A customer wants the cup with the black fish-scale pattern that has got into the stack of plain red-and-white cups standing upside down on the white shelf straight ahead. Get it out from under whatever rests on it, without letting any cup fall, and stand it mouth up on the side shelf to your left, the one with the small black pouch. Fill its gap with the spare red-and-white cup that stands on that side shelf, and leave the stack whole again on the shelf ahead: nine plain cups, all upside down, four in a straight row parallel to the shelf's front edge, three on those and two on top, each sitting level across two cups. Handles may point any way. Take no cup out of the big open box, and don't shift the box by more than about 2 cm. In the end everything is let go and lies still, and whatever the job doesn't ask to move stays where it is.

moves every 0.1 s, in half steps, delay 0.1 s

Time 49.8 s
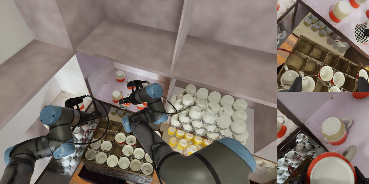C552 R481721403446576537582537545069 L446705364530585544590460517087

R482440444500506543490 L521450482493484495500
R485442450500506543490 L523452484493484495500
R487442452502506544490 L526452485493486495500
R489444453502506544490 L526454487493486495500
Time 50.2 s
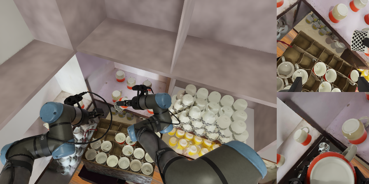C552 R478711394429558539570558541069 L450696360528586543586458528087

R490446455500504545490 L526454489493486495500
R492452457500504543490 L526456489493484495500
R494454458500504543490 L527456491493484495500
R497456460500504543490 L529458491493484495500
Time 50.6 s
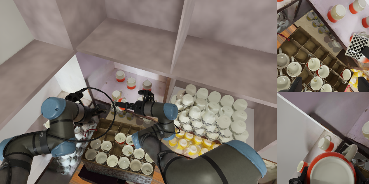C552 R476701385417536542553575540069 L454688358527587542582457538087

R499456462500504543490 L529458493493484495500
R501458463500504543490 L531460492493486495500
R502458465500504543490 L531460494493486497500
R502460465500502543490 L531462494493486497500
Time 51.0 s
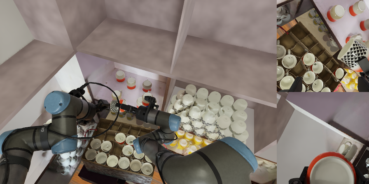C552 R476693379411512544531587539069 L460681357525588540576456548087

R502460467502502542490 L530462497493484495500
R506460468502502542490 L530464499493484495500
R507460470502504544490 L532466498493484495500
R509460472502504544490 L532466498493484495500
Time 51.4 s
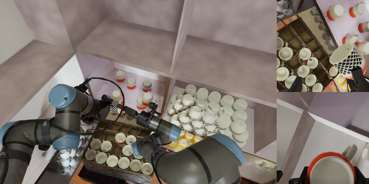C552 R477686373412488546507592539069 L465674357524589539570457557087

R509460472502504544490 L532466498493484495500
R511462472502502542490 L533466500493486495500
R511464472502502542490 L533468500493486495500
R513464473502502542490 L533468500493486495500
